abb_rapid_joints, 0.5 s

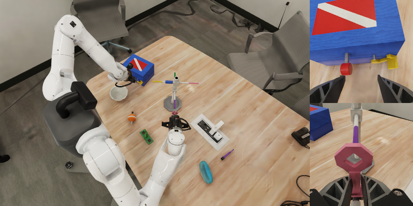R joints -93 -45 81 -116 29 34 30, 433 -124 157, 57 65 -50, 75 -66 0, 12. L joints -41 -48 75 -124 -150 -14 50, 403 306 130, 47 31 -83, 28 -94 -19, 44. Camera 44 -447 1146, 31 41 -86, 79 -61 0
T_ROB_R: MoveAbsJ [-93.4,-45.1,81.2,-115.5,28.7,34.0,29.7], vmax, fine, tool0;
T_ROB_R: g_MoveTo 11.7;
T_ROB_L: MoveAbsJ [-40.6,-47.8,74.6,-123.6,-149.7,-13.6,49.9], vmax, fine, tool0;
T_ROB_L: g_MoveTo 44.0;

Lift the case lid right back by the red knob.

T_ROB_R: g_MoveTo 0.0;
T_ROB_L: MoveAbsJ [-50.9,-38.2,83.0,-125.0,-147.4,-7.1,43.4], vmax, fine, tool0;
T_ROB_L: g_MoveTo 44.8;
